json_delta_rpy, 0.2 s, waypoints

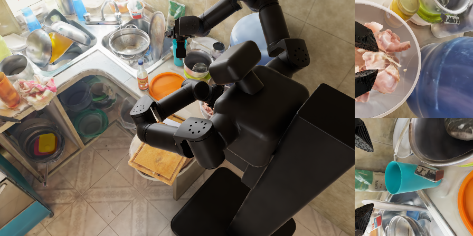R 612 -337 217, 47 -50 -73, 73 68 0, 90. L 226 -219 96, 18 -57 -80, -96 -28 -1, 32. Camera -212 580 1222, 39 -42 -82, -74 -68 0

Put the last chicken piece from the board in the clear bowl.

{"right": {"position": {"x": 0.0, "y": -0.1, "z": 0.1}}, "left": {"position": {"x": -3.4, "y": 4.2, "z": 8.6}, "rotation": {"roll": 0.0, "pitch": 0.1, "yaw": -0.5}, "grip": 0.79}}
